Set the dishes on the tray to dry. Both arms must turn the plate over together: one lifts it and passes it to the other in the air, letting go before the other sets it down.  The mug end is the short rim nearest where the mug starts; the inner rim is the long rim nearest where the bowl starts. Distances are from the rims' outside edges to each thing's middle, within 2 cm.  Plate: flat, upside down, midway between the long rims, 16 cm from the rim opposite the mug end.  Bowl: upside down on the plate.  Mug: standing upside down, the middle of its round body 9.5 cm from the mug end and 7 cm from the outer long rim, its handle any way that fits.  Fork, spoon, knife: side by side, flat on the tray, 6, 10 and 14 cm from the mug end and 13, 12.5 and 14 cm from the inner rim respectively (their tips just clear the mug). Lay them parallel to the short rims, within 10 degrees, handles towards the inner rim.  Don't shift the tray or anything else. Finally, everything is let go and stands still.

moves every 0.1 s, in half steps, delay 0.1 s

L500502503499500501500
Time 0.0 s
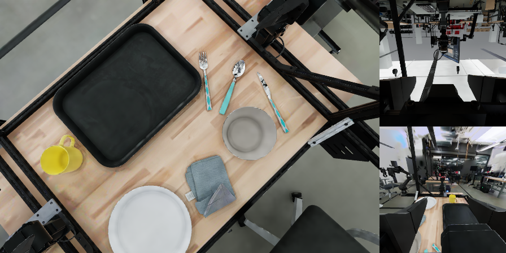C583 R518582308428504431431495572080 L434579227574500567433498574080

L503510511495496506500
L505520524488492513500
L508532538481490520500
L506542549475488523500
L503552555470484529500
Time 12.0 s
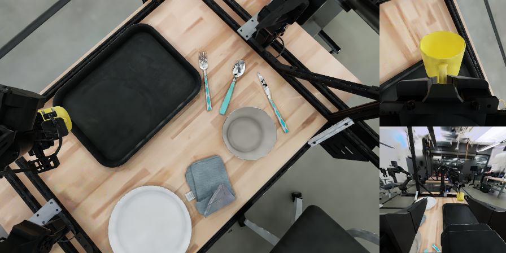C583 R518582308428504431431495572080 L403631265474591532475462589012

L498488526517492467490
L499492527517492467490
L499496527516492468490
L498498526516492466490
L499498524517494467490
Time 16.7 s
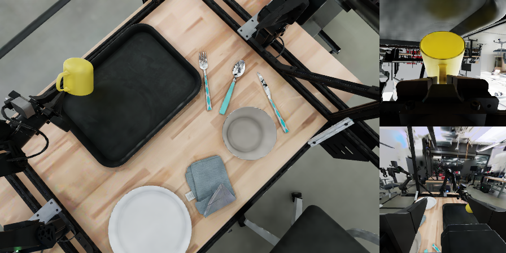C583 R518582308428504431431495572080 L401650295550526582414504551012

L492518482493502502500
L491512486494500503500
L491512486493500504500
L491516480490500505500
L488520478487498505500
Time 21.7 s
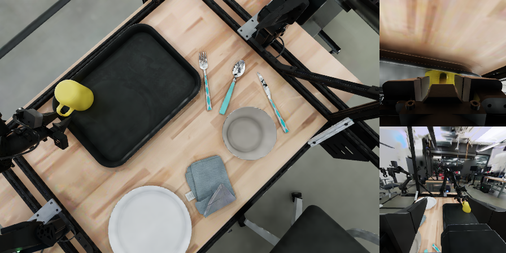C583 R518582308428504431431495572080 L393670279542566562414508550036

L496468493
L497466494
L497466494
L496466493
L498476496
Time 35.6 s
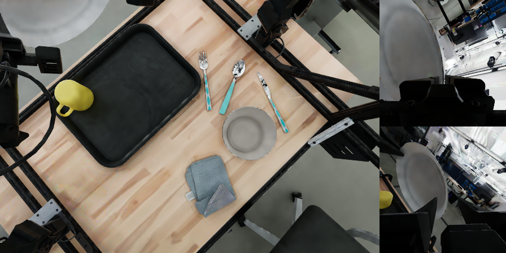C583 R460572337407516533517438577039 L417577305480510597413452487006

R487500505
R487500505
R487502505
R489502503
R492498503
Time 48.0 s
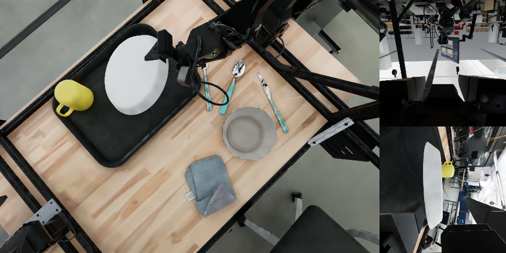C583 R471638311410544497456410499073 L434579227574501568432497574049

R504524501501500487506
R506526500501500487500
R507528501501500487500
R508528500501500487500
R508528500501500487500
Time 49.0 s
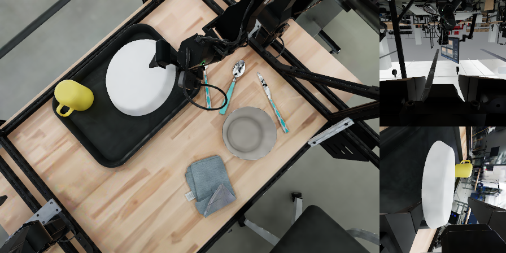C583 R474649311420560498440420499080 L434579227574501568432497574049

R506530500501500490500
R506530500501500490500
R506528500501500490500
R504528501501500490500
R504526501501500490500
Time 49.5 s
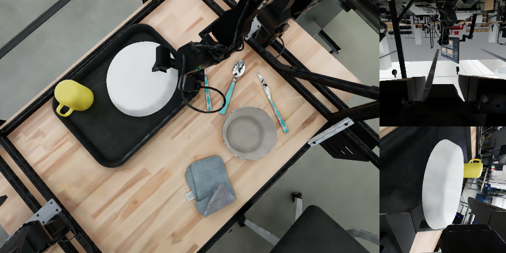C583 R475657311426567498433426499080 L434579227574501568432497574049

R504528501501500490500
R504526501500500492500
R504526501500502494500
R506526503500502494500
R516516501
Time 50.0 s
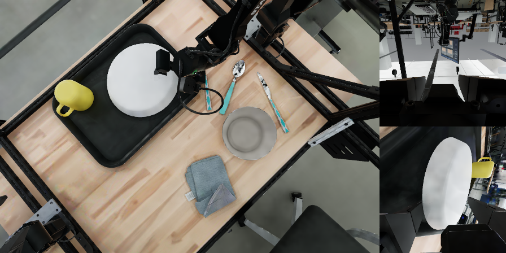C583 R476662311430572498428430499080 L434579227574501568432497574049

R527508501
R520502502
R514498502
R514496502
R517492502
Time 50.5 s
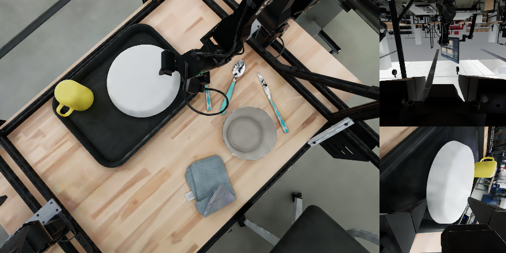C583 R480663311431572498428431499080 L434579227574501568432497574049

R519490504
R517484502
R516480501
R513480501
R509476503
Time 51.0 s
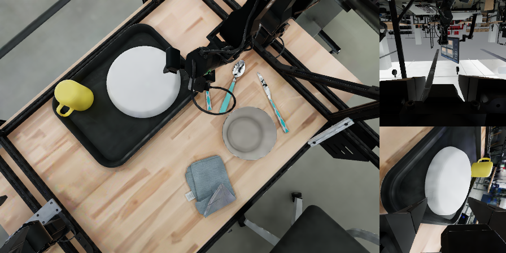C583 R484659311431572498428431499080 L434579227574501568432497574049

R506474503
R504472501
R504474501
R503472500
R501484501
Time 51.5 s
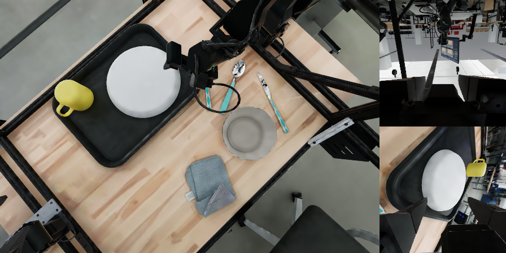C583 R485652311431572498428431499080 L434579227574501568432497574049

R501484501
R503478503
R503472503
R504474501
R504474501
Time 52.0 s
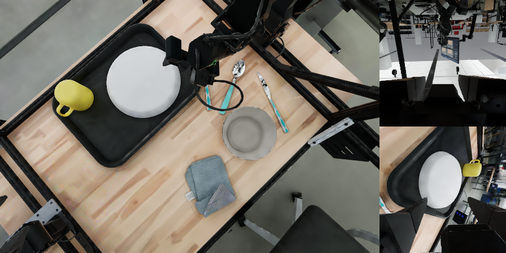C583 R485646311431572498428431499080 L434579227574501568432497574049

R503484500
R501496501
hold
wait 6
R504502496501498499500
R513502477498494496500
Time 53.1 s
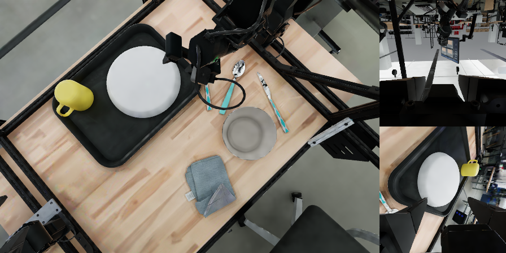C583 R486643311431572498428431499080 L434579227574501568432497574049

R528504455497488492500
R547506435497484489500
R564508420497480486500
R582508412495476482500
R599510409497474480500
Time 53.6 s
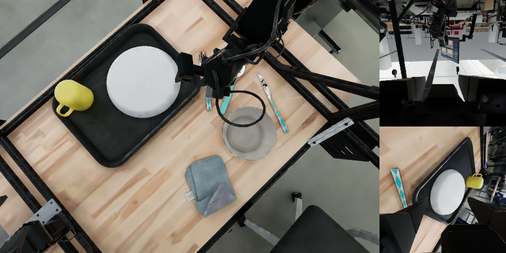C583 R496644297439578489422438491080 L434579227574501568432497574049

R615510416501472479500
R628508425504472479500
R635506438506472479500
R639506454508474480500
R635504470509476484500
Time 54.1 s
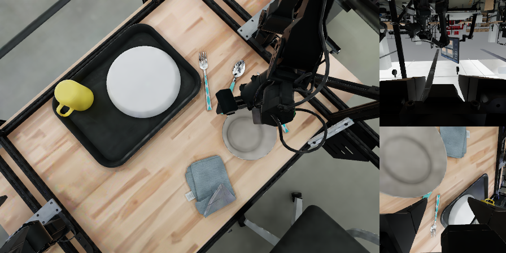C583 R527646278458588478417453470080 L434579227574501568432497574049

R628502483509478487500
R617500495511480488500
R601500504511484491500
R582500509510486495500
R560498509507490496500
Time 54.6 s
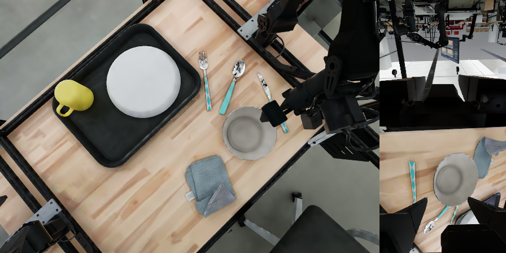C583 R556647276470594481419465452080 L434579227574501568432497574049

R536500506504494496500
R513500501
hold
hold
hold
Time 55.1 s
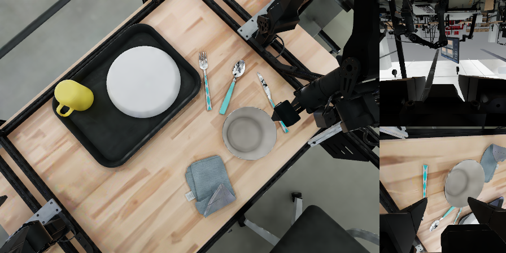C583 R562647277473595482421467449080 L434579227574501568432497574049

hold
R497510497499500501478
R494522495499500501478
R493530493501500501486
R491528495
R493524496
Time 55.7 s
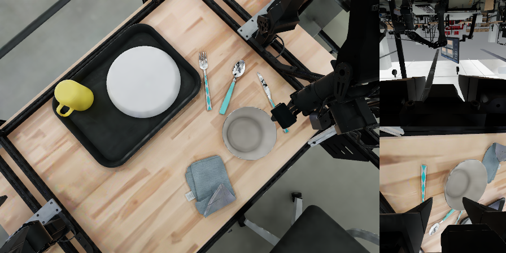C583 R561650276472594482421467449059 L434579227574501568432497574049

R493524496500500500476
R493526493500500500476
R493530493500500500485
R494530495
R493524496
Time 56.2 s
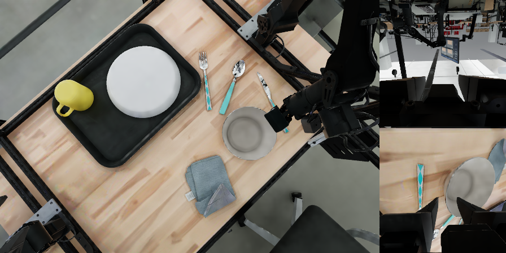C583 R559658275472594482421467449035 L434579227574501568432497574049

R493520496
R494518497
R494520497500500500494
R494520497500500500494
R497512497
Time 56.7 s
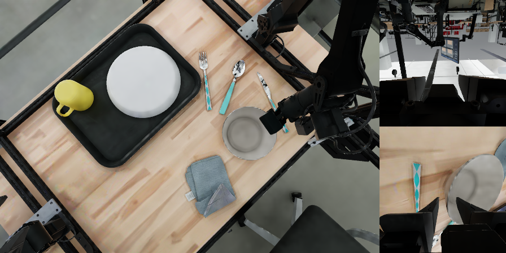C583 R558662274472594482421467449033 L434579227574501568432497574049

R497504500500500500471
R500502500500500500471
R500500500500500500484
hold
hold
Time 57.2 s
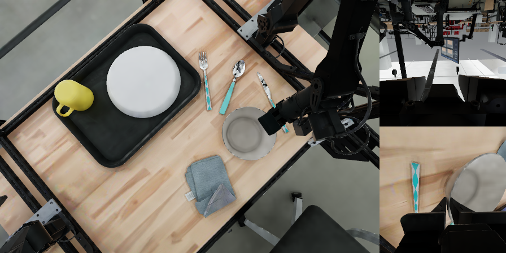C583 R557664273472594482421467449005 L434579227574501568432497574049

hold
R500488500
R500476500
R500468497
R500470500
R499470501
R500470500
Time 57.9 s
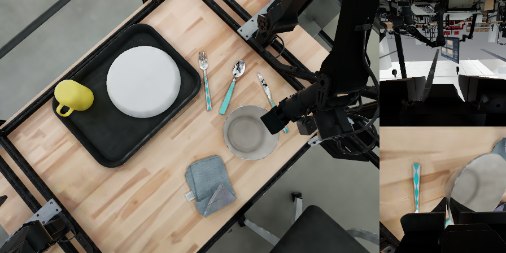C583 R557658274472594482421467449005 L434579227574501568432497574049

R500482497
R500494497
hold
hold
R497500497499502499496
R490500490493508499496
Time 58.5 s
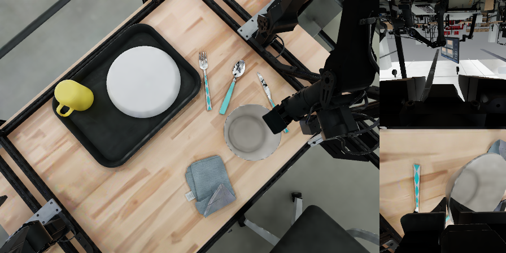C583 R557655273472594482421467449005 L434579227574501568432497574049

R481498479487518499496
R471498470482526499496
R459496462474536498496
R448494454466542498496
R435494453462550497496
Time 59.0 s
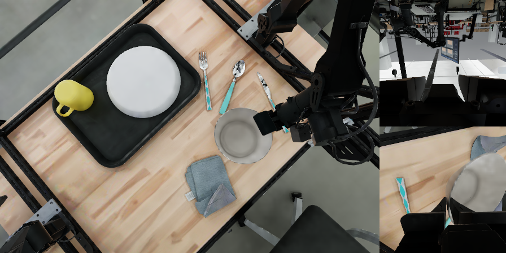C583 R550655267469591474412462472005 L434579227574501568432497574049

R421488450456556497496
R408484452452560496496
R397480455448564497496
R387474463443568496496
R376466474438570496496
